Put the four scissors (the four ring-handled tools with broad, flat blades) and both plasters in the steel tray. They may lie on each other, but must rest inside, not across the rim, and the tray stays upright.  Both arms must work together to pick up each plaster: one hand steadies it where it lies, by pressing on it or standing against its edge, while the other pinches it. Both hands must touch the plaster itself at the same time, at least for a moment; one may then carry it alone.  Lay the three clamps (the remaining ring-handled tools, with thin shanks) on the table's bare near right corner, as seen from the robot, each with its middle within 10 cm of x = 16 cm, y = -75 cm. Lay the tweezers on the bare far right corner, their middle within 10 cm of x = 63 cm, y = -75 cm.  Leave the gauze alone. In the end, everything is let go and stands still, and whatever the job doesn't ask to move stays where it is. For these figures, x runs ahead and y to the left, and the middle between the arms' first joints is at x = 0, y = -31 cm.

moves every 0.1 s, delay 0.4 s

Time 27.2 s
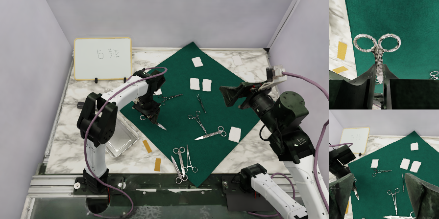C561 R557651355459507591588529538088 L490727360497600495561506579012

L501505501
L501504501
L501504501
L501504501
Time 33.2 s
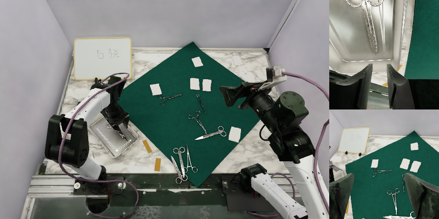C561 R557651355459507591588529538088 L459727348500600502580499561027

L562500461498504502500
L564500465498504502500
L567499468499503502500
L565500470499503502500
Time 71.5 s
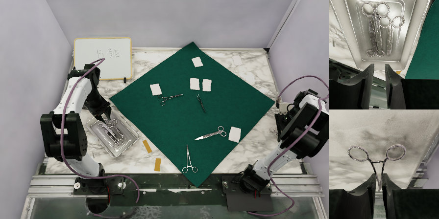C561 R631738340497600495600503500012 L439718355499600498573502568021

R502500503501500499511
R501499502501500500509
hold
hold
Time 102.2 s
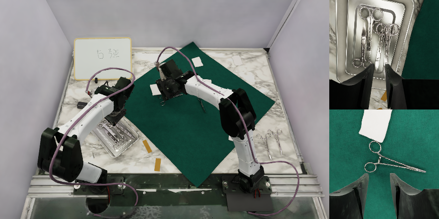C561 R501730395467583544585505553038 L448718355462589526560502580022

R494493514509500501500
R495492512508500500500
R496492511507500500500
R496493510507500500500
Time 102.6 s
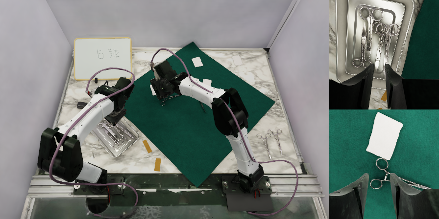C561 R496733399465581547584504554038 L448718355462589526560502580022

R496493510507500500500
R496494509506500500500
R497495506504499500500
R498497503
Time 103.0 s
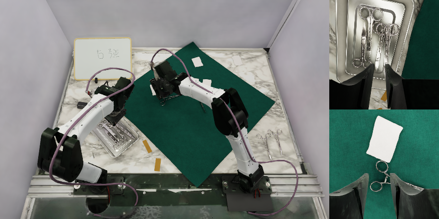C561 R495733400464580549584504554038 L448718355462589526560502580022

R498498501
R499498500
hold
hold
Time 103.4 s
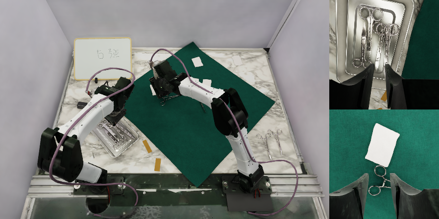C561 R495732402465577552584501555038 L448718355462589526560502580022

hold
R502498494496508498500
R504497488492516497500
R507497482488523495500
R511498476485527494500
R517502474482530493500
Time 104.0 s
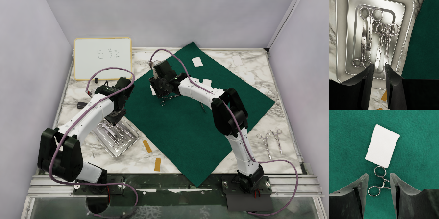C561 R494732402465577553583501555038 L448718355462589526560502580022

R522506473481531492500
R523512476484526492500
R523516478487520492500
R520514482490513493500
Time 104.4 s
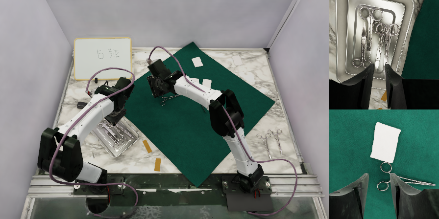C561 R492729399474581553591502541038 L448718355462589526560502580022

R514508488494509495500
R511503492496506497500
R508500495497504498500
R507499495498504498500
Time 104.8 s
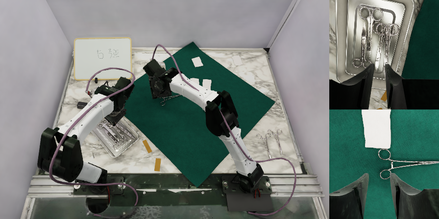C561 R495731395488588547598502521038 L448718355462589526560502580022

R508499495498503498500
R507499496498503498500
R505498497
R503498498
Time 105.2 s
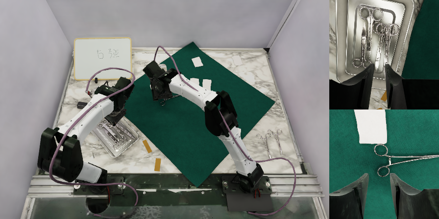C561 R496733394491589544598501518038 L448718355462589526560502580022

R501497500
R500496502
R499496502
R499497502
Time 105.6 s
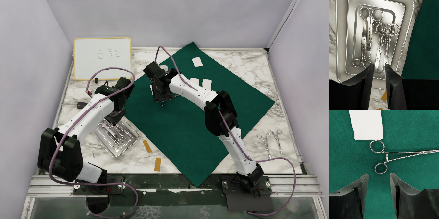C561 R498733392494590543599499515038 L448718355462589526560502580022

R499498502
hold
hold
hold
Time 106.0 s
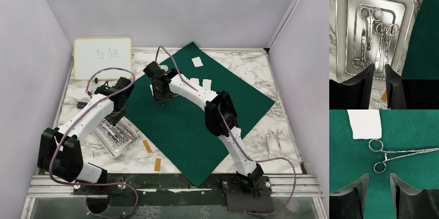C561 R498733392494590542599499515038 L448718355462589526560502580022

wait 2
R501503501
R501507501
R501512501
R501517501
R502521500
R502520500
R501519501
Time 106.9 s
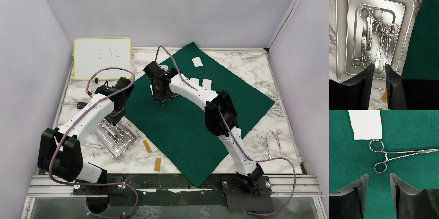C561 R498733393494590543599500515038 L448718355462589526560502580022

R500518502
R500518501
R501519501
R501517500
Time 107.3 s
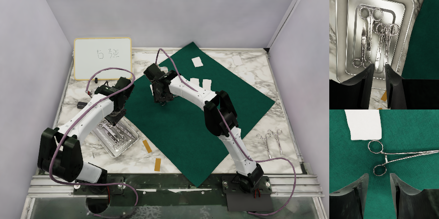C561 R498736392494590543599499515038 L448718355462589526560502580022

R502515500
R502513499
R502514499
R503514498
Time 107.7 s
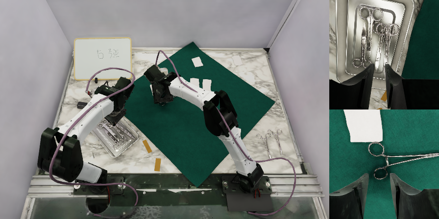C561 R498738393493590543599500515038 L448718355462589526560502580022

R503513499
R503512499499501499495
R501508499499501499495
R500506500500500499492
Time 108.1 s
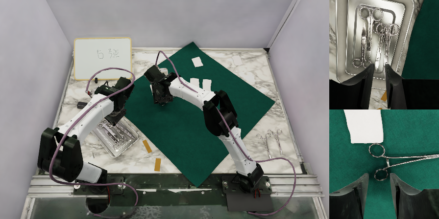C561 R498739393493590544599501515038 L448718355462589526560502580022

R501506499499500499492
R502506499499500499492
R502506498499500499492
R501506497498500499492
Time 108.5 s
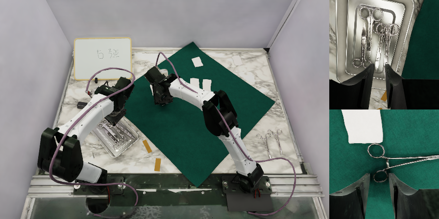C561 R498740393493590544599500515033 L448718355462589526560502580022

R501505497498500499495
R502505498498500499495
R502505497498500499506
R501505497
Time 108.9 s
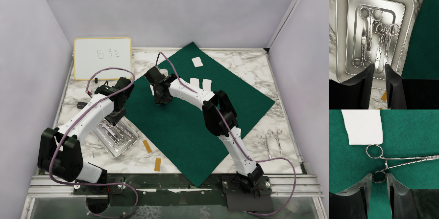C561 R498740393493589544599500515026 L448718355462589526560502580022

R501505497
R501505497
R502505498
R501505497
R501505497
R501505497
R502505498
R501505498
R501505497
R501505497
R501505497
R501504497499500499490
R501503497
R502503498
R502503498
R501498500
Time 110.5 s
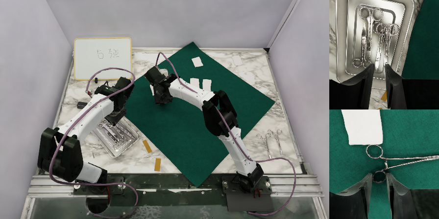C561 R498740393493589544599500515026 L448718355462589526560502580022

R500493502
R500480502
R501468500
R502453497
R502439496
R499442499502500502490
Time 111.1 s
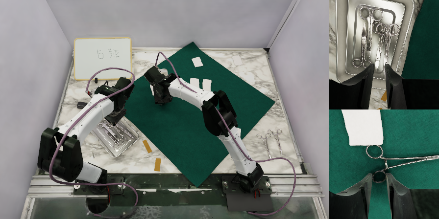C561 R497740394494590544599500515026 L448718355462589526560502580022

R499453501503500503490
R501469499
R503479498
R500478500502500502490
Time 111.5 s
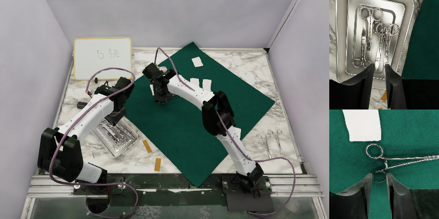C561 R498735393496591541599497515026 L448718355462589526560502580022

R498476502503500503490
R497476502504500504490
R496478503504500504490
R498481503503500504490
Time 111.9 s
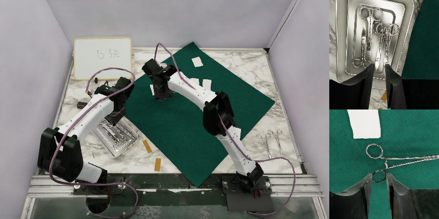C561 R498731393497591541599497515026 L448718355462589526560502580022

R498482503503500503490
R497482502503500503490
R497484501503500503490
R498489501502500502490
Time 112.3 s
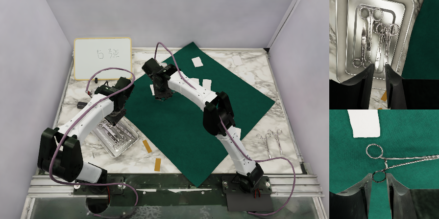C561 R499730393497591540599497515026 L448718355462589526560502580022

R500496501
R500504500
R500508500
R500508500
